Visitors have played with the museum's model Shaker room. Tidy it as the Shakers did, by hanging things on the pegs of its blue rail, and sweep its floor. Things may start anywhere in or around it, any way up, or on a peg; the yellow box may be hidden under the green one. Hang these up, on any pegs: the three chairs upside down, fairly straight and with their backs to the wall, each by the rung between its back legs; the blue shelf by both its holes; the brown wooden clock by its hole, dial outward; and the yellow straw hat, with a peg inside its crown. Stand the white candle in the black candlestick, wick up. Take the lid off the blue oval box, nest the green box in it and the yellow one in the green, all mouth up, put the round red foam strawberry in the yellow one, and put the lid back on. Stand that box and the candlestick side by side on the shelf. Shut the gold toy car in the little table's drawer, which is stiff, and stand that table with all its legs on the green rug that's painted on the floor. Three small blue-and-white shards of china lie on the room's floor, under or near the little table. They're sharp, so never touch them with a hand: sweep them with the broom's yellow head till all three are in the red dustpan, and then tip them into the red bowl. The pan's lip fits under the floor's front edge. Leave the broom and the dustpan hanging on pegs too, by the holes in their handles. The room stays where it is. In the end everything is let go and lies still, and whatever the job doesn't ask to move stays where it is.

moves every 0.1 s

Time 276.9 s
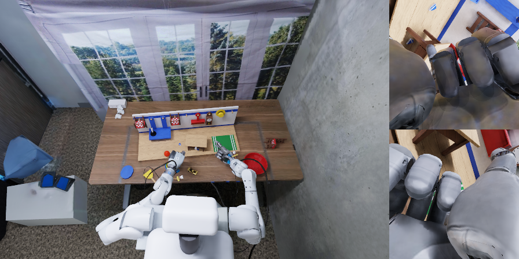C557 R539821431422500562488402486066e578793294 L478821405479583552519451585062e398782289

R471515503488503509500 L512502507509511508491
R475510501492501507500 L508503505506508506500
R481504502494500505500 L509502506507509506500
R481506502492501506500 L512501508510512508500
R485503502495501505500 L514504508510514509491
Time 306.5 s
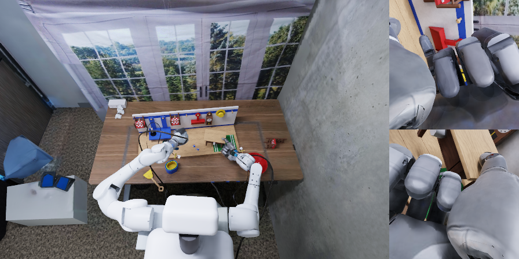C557 R552817436430499571502400500037e573793304 L475784423455565562569481570029e392764327

R539505505500504499490 L465482497501494493500
R526504503 L476490497501496496500
R520504503500502500490 L474492498502496498500
R519505504501502501490 L471490496502497496500
R524509503500503500490 L463487498503495495500
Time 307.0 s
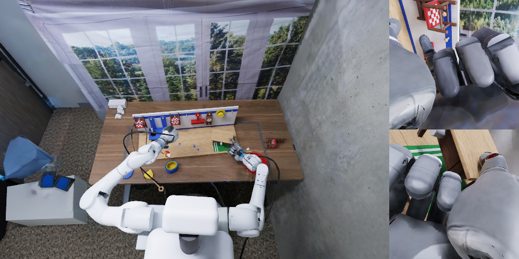C557 R565820437433499574501400500037e579791303 L461776423457567561562472574029e383757315

R517506502 L474494498502496497500
R508502501 L475498496502497498500
R503500501 L470496496503497497500
R502499501 L461495497504496497500
R502499501 L474500497502497498500
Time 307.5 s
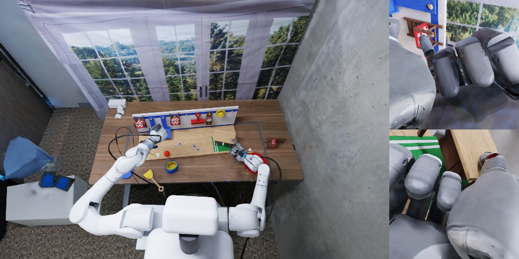C557 R567821437433500575501400501037e580791303 L446773423458565563556464575029e378754301

R502499501 L474502496502497498500
R502499501 L469500495505498497500
R502499501 L461500495506496496500
R502499501 L474503495503497497500
L474503495504497497500
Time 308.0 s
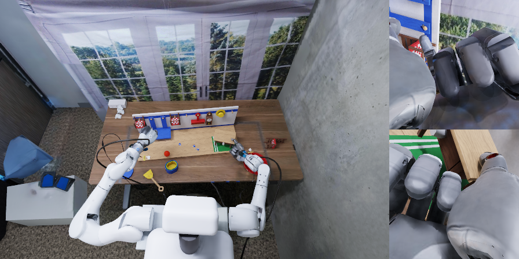C557 R568821437434500575501400501037e580791303 L433772422458562567551456573029e380759288

L469502495507496497500
L461505493507495496500
L475505494504497497500
L473505494505496497500
L469503495508495497500
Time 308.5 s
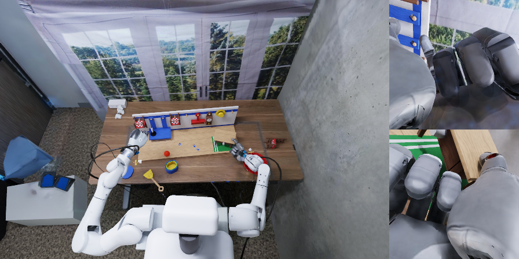C557 R568821438434500575501400501037e580791303 L418772420457555572545444570029e385765275

L461507493509493496500
L476506494506496497500
L477508494505496498500
L475504496508495498500
L474507495507495497500
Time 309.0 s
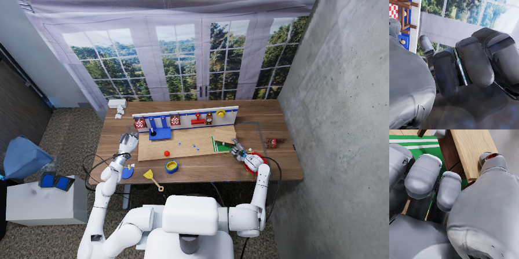C557 R568821438434500575501400501037e580791303 L404774418453546575537433564029e391770266

L480508496505496497500
L487505497503497498500
L491504498503498499500
L491502498504498499500
L490503498503498499500
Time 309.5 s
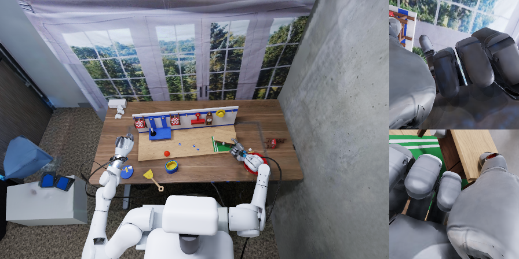C557 R568821438434500575501400501037e580791303 L398776417450542576533428561029e394773263

L492503498503498499500
L493502499503498499500
L493502499
L493501499502499499500
L494500499503499499500
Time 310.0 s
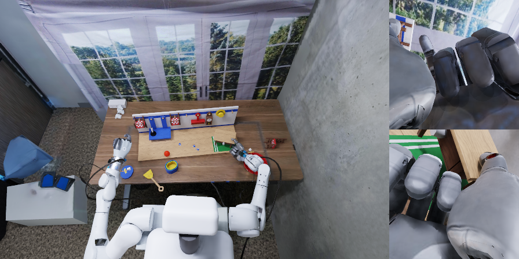C557 R568821438434500575501400501037e580791303 L394777417449539577531425559029e396774263

L497500500
hold
hold
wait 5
R501503500500501500490
R503506500500502500490
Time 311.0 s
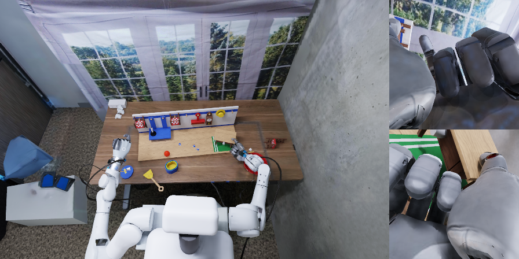C557 R569821438435499576501400500037e580791303 L394777417449539577530424558029e397775263

R502509499
R499510499499501501490
R498510499
R498510498
R498508498
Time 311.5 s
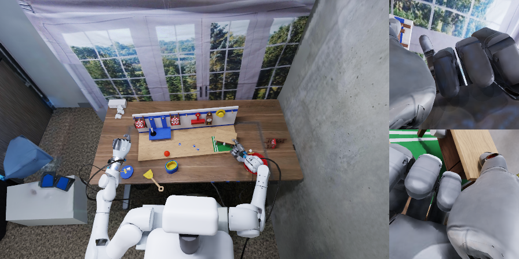C557 R570824438436499577502400500037e580791303 L394777417449539577530424558029e397775263

R498505498
R498503499
R498503499
R498503499
R498502499
R498502499
R499502499
R499502499
R498502499
R498501499
R498501499
R498501499
R498501499
R498501499
R498501499
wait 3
R500501499500500500518
R500501500500500500518
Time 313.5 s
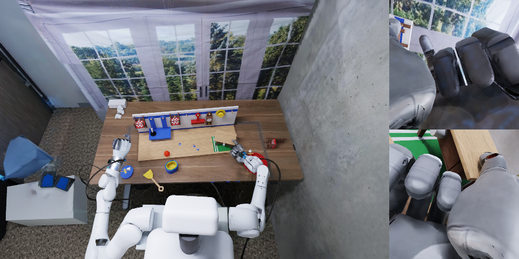C557 R569825438436499577502400501042e580791302 L394777417449539577530424558030e397774263

R500500500500500500515
hold
hold
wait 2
R499501498500501500510 L512509502495502501500
R498500497500501500510 L524518504491505503500
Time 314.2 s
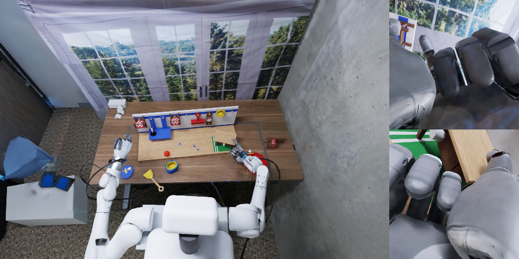C557 R568825438436499577502400500056e580791302 L396779417450541576532427561030e396774263

R498501497500500500505 L519513503494505503500
R505501503 L518514502493505503500
R511501508 L524520503490506503500
R515501511 L530522504489507504500
R518499514 L530521504490507504509
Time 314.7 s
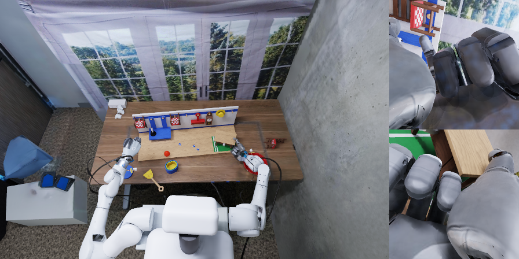C557 R572825440436499577502400500058e581790305 L408789418455551574542439567032e391770267

R521498517 L531520504490508504509
R523497519501500498500 L531521504490508504500
R515498512 L519511503494505503500
R512486506503499496500 L518512502494505503509
R513475505505498494500 L524518502491506504509
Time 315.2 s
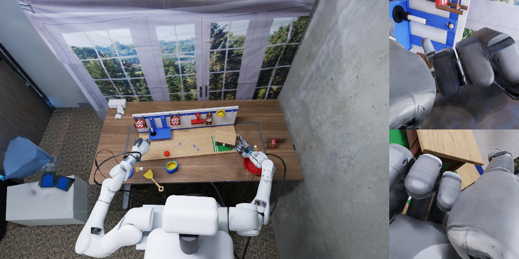C557 R579821446435499576498400497058e586787310 L421798419460559570552452571043e386768275

R517467506507498493500 L529522502489507504505
R512479504504499496500 L518512503494505503500
R511480498506499496500 L517512503494505503510
R512474494509498495500 L523518501491506504510
R517470492511498494500 L528521501490508505505
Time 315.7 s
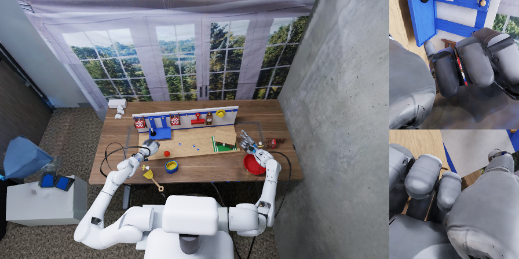C557 R585808446432495573490402484058e591785307 L433807419463567564562466571054e383765286

R516472490511498494500 L528520501491508505507
R515474489511498494500 L527520501490508505507
R514476488511498494500 L528520501490508504500
R515474487511499494500 L526519502491508505500
R514473487512498494500 L526521501490509505500
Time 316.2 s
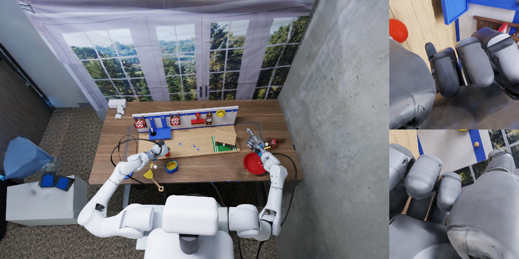C557 R591793441428487569482409463058e596783297 L448819417467576556574484566061e383764301

R513476488511498495500 L522518502491508504500
R514476488510499495500 L514514506493506504500
R514473487512498494500 L509514507494505504500
R513476489511498494500 L506512507495504503500
R512480489509499495500 L503505505497502501500
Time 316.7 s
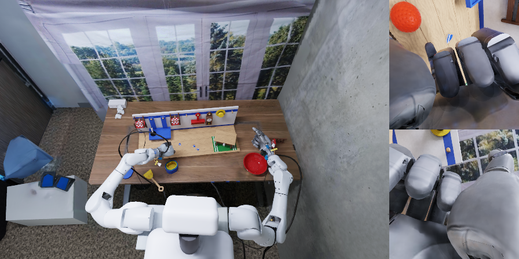C557 R596779436424480562475420445058e599781289 L454827418467580550581496559061e387766314

R510480489509499496500 L500500504
R510481491508499496500 L498500501
R509485493506499496500 L498501500
R506491496503499497500 L498501499
R505493496503500498500 L498501499
